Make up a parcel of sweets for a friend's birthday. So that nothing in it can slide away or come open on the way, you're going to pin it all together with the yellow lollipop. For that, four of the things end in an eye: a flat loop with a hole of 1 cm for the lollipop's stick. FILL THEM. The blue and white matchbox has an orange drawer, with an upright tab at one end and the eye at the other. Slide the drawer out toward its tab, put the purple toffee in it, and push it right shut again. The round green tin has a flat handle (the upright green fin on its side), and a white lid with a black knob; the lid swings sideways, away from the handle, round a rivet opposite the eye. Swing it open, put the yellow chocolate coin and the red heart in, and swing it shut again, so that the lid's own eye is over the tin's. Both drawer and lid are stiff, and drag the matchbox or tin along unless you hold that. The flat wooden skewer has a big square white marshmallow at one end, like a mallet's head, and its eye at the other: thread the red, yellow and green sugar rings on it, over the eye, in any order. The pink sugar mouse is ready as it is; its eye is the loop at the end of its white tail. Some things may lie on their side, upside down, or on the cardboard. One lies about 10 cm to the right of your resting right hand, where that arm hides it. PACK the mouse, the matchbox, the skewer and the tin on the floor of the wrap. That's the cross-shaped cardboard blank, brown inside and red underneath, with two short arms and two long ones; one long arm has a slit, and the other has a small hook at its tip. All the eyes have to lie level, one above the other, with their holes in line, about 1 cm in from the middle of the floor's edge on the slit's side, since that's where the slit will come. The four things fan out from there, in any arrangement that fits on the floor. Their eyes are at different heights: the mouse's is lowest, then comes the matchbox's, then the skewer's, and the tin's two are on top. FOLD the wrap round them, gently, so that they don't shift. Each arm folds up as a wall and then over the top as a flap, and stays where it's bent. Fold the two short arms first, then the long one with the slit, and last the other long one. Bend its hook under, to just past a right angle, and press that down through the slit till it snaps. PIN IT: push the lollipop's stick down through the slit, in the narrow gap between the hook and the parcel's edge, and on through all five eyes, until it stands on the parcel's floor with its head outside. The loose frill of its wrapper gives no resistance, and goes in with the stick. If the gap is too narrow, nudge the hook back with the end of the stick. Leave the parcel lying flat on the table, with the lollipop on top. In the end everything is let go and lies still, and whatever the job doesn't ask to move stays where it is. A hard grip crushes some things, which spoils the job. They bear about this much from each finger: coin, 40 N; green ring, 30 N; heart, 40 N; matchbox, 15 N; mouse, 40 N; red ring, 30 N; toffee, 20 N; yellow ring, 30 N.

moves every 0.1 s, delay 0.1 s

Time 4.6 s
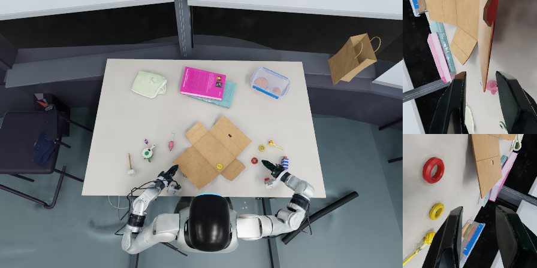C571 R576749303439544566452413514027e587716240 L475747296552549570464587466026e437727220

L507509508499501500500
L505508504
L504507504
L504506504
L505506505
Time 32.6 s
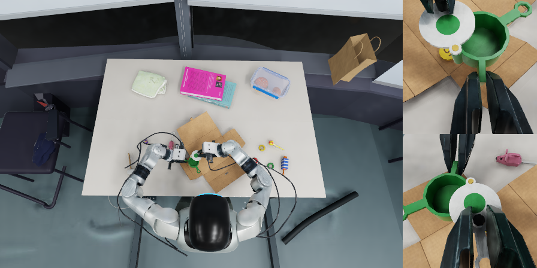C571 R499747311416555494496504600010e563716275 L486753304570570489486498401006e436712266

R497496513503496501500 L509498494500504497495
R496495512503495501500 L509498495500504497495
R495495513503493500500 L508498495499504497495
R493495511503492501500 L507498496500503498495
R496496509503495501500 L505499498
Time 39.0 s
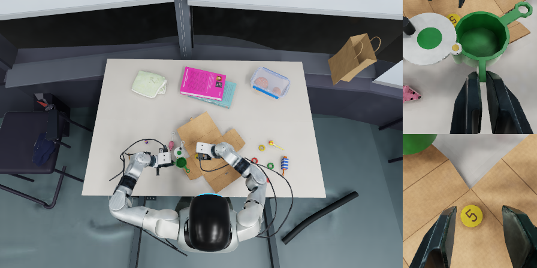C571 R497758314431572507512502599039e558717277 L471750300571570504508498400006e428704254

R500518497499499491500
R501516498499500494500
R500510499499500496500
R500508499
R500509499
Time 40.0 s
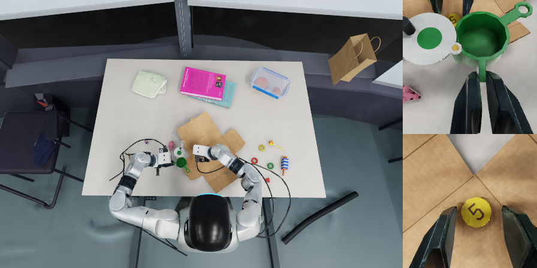C571 R497767313439579506512502599039e554719277 L471750300571570504508498400006e428704254

R499502498
R499502498
R499502498
R499502498
R499502498
R500502498
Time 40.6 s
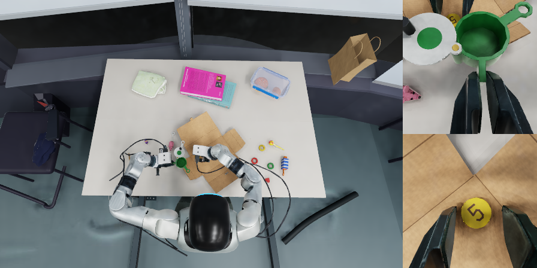C571 R497767313439579506512502599039e554719277 L471750300571570504508498400006e428704254

R500502498
R500501498500500500481
R500500499500500500481
R501499500500500499488
R501500501500501499494
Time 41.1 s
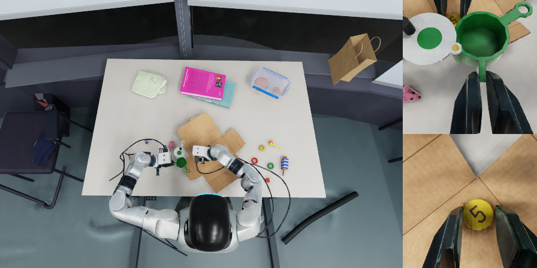C571 R497767313438579505510502599027e554719277 L471750300571570504508498400006e428704254

R502500501500501499494
R501500501500501500494
R501500501500500500504
R501479501
R501458501
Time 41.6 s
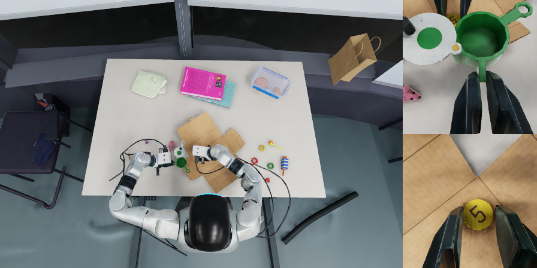C571 R497767313439579506511501599027e554719278 L471750300571570504508498400006e428704254

R493441496500500505500
R483438489500499511500
R471448479501499513500
R463455475502499514500
R466468478502500511500
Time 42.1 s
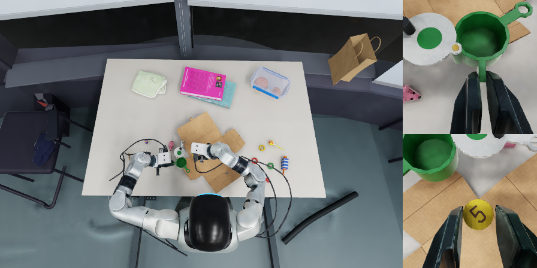C571 R492747310433574507511501599027e556714279 L471750300571570504508498400006e428704254

R475480483501500508500
R484488490500500505500
R487491491500499505500
R489492493500499504500
R490493493501499504500
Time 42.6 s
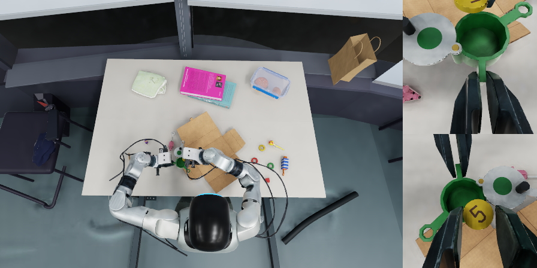C571 R483741304427568508511500599027e552716280 L471750300571570504508498400006e428704254

R491493494501500504500
R491493494500499504500
R491493494500499504500
R492494495500499503500
R494494497
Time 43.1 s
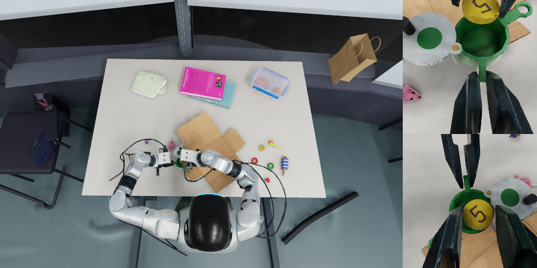C571 R480740302425566508511500599027e550717279 L471750300571570504508498400006e428704254

R497495498
R497496498
R497495498
R497496499
R498496498
R498497499
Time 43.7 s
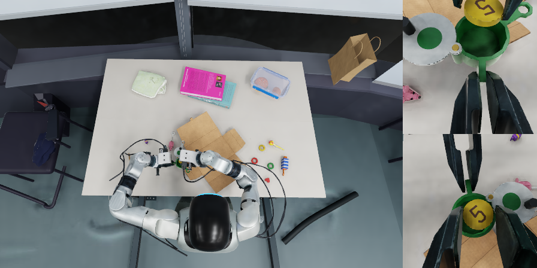C571 R479739301425565508511500599027e550717279 L471750300571570504508498400006e428704254

R499498499
hold
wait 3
R500505500
R499508500499499501500
R499511500
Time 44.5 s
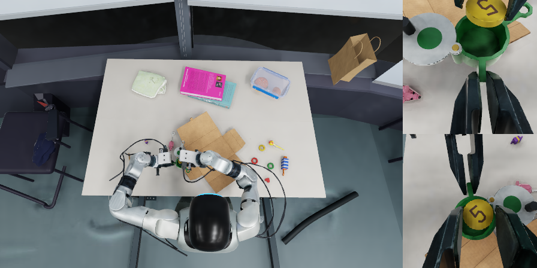C571 R478739301424564508510500599027e550718279 L471750300571570504508498400006e428704254

R500512502
R501512502
R501512501500500500500
R500512500
R501508501
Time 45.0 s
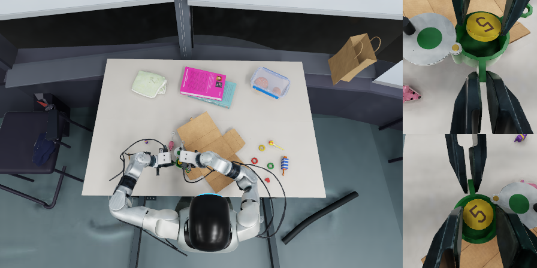C571 R478743301422563506509501600027e550720278 L471750300571570504508498400006e428704254

R501505502
R501503500
R501504501
R501503500
R501503501
R501503500
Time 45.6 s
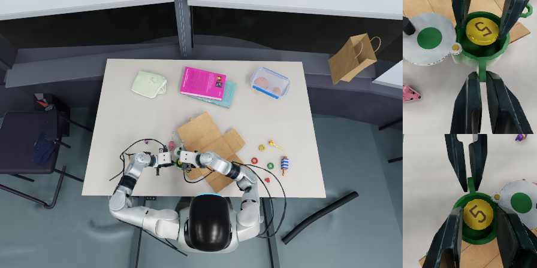C571 R478744301422563507509501600027e550720277 L471750300572570504508498400006e428704254

R501502500
hold
hold
hold
R500500500499499500518
R500500500500499500518
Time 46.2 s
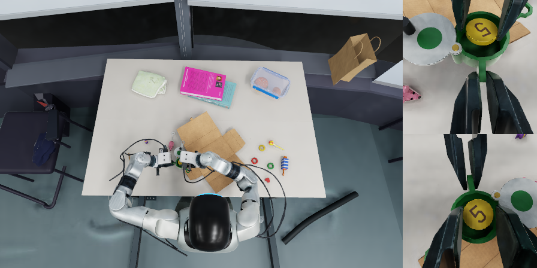C571 R478744301423563507510501600029e550721277 L471750300572570504508498400006e428704254

R500500500500500500512
hold
hold
hold
hold
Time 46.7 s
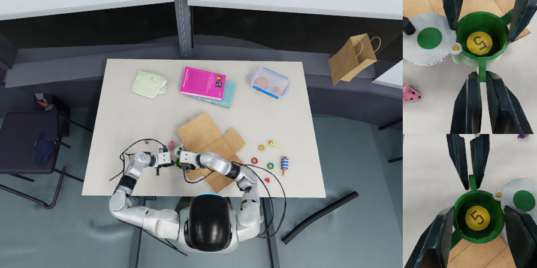C571 R478744301423563506509502600043e551720277 L471750300571570504508498400006e428704254

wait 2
R503488500
R506477500
R520482498499502499500
R533494496499505499500
R542503494499507499500
R541504492499506500500
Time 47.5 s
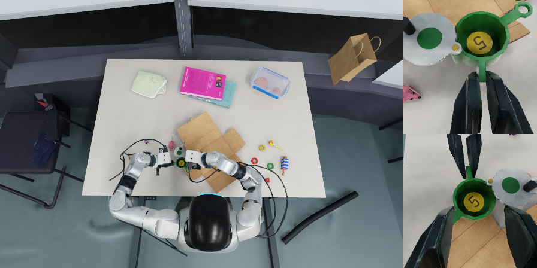C571 R486740300424564509513502599043e556719276 L471750300571570504508498400006e428704254

R540503493500506500500
R539502493500506500500
R539502493500506500500
R540502494500506499500
R540503494500506500500
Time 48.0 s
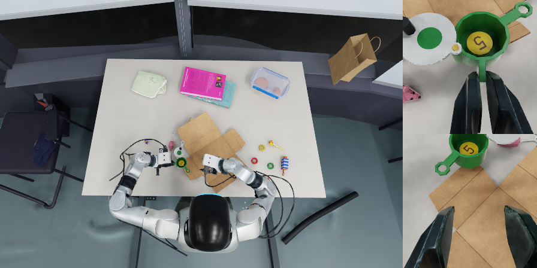C571 R505742298427566517525502597043e570722266 L471750300571570504508498400006e428704254

R524500496500504501500
R524500496500504501500
R529501495500504500500
R540505494499506499500
R525500497501504500500
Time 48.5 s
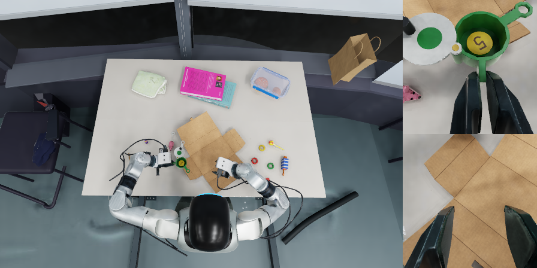C571 R519744295429567523533503594043e580720255 L471750300571570504508498400006e428705254

R525499499502504501500 L508501501500504500495
R531501498501505500500 L515502502500507500495
R542505497500507499500 L520503502499510501495
R543502499501508499500 L519505501499510502495
R544502499502507499500 L519505501499510501495
